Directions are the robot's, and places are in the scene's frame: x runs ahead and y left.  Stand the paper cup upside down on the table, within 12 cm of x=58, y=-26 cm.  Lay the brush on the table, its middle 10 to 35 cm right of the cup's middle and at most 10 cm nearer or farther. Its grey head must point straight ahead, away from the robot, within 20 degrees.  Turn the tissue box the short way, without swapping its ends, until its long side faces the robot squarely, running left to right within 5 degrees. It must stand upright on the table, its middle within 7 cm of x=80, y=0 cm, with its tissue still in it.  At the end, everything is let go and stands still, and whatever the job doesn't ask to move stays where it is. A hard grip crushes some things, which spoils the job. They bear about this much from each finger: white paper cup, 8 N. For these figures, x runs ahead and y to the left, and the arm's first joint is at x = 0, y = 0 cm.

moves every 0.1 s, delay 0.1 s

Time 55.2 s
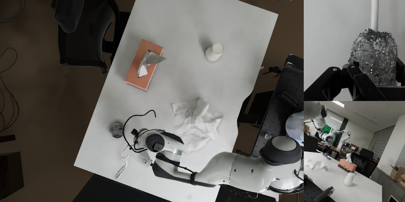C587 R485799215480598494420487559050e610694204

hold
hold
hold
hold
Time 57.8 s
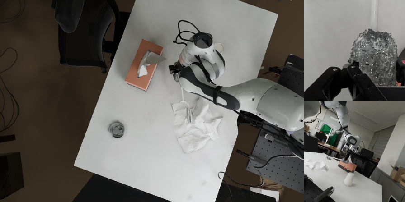C587 R536780299489598483403486483050e621658240

R552482550497472498490
R549485551497471498490
R547488553498471498490
R546493555498471498490
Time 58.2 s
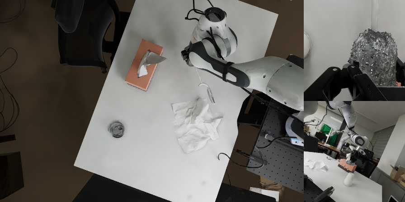C587 R550776317494598480410486459050e624656250

R545498557499471498490
R544507558499471498490
R544512559499471497490
R544519559499472497490e506528544
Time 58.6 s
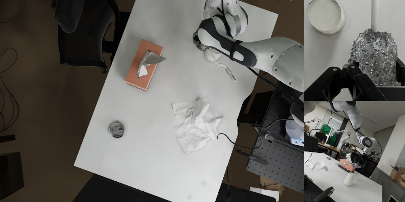C587 R563774336498598479424485437050e627659261

R543523559499472497490e507532545
R543527558499474497490
R542530557499475497490
R540535554499477497490
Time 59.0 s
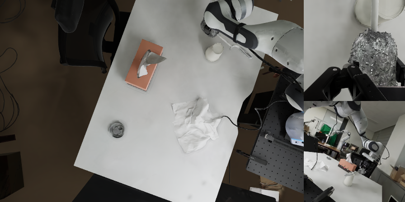C587 R576781354504598480441486420049e629667273

R537539551499478497490
R528549538498482497490
R521558527498486497490
R512559514499490497490
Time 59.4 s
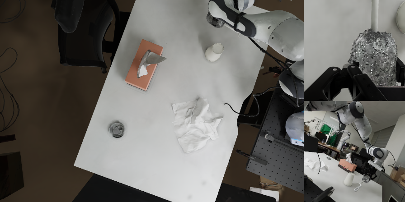C587 R586793368507598481455486412049e631679283

R506557507500493497490
R501543504501494497490
R500531504501495498490
R500519505501496499490
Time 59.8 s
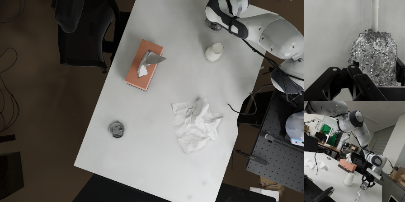C587 R588809370510597480459485410049e631691287

R501512506500497499490
R503506505
R503503504
R504501502
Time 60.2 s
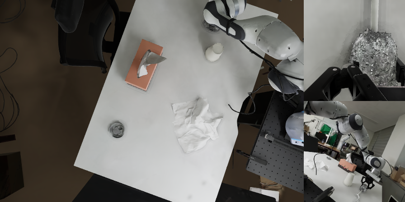C587 R587813371510598481460486409049e631696288

R504501501
R504501499
R505501499
R505501499
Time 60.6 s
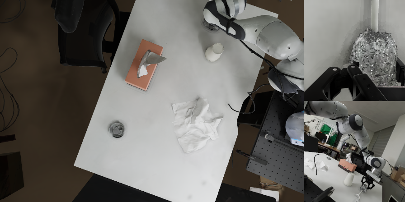C587 R587814371509598481460486409049e631696289

R505501499
R504500499
R503500499
hold
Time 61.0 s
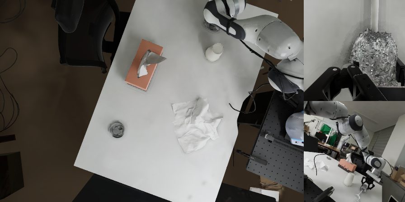C587 R588814371511597480461486409049e631697289

hold
hold
hold
R500500500500500500525
R500500500500500500525
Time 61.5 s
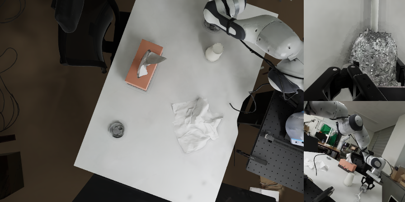C587 R588814371511597480462486409049e631697289

R500500500500500500525
R500500500501500500517
R500500500501500500508
hold
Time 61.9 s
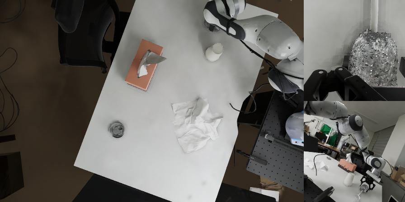C587 R588814371511597480462486409074e631697289

hold
hold
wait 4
R499493500
R499486501
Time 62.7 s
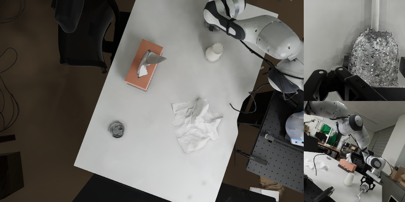C587 R588814371511598481462486409074e631697289

R498468505
R497452507
R498436506499501500515
R499426503498501499515
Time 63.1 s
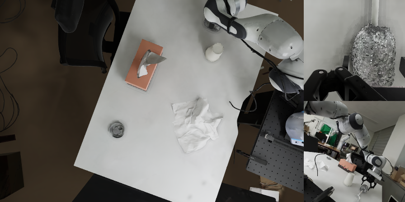C587 R587808373510598483462488408076e632694288

R500421500498501499512
R501420498
R502432496
R504443494498502498500
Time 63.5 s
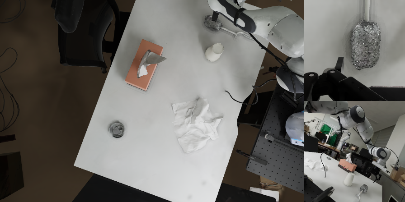C587 R585786376510598483463487408089e633684287

R505465493498502498500
R505483493498502498500
R505494493498502498500
R505498494498502498500
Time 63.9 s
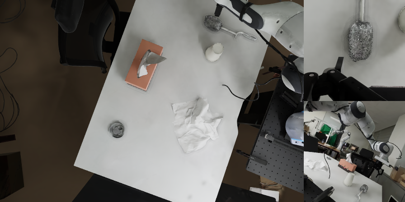C587 R585775376509598483464487408089e634678286

R504498494498502498500
R503496496498502498500
R503496497
R501496499
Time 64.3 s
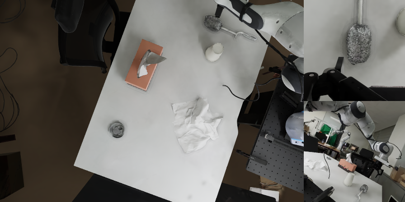C587 R586775375510598481463486408089e634678286

R499496500
R498497500
R498498501
R499499501
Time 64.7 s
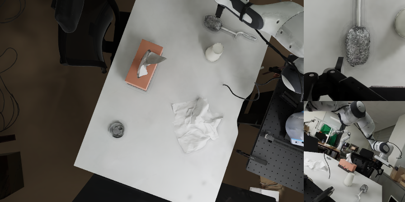C587 R587774374511597480462486409089e634678286

hold
hold
hold
hold
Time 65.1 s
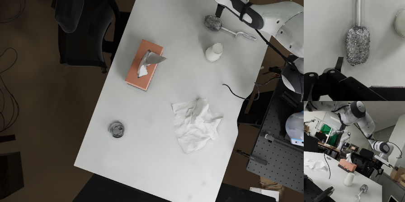C587 R586774374511597480461486409089e634678286

hold
hold
hold
hold
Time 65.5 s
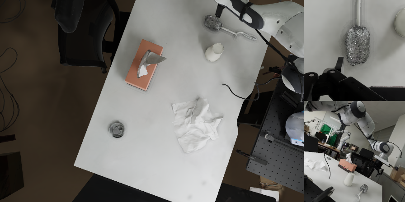C587 R586774374511597480461486409089e634678286

hold
hold
hold
hold
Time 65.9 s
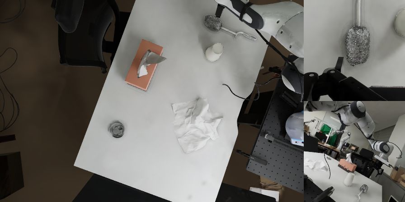C587 R586774374511597480461486409089e634678286

hold
hold
hold
hold
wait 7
done
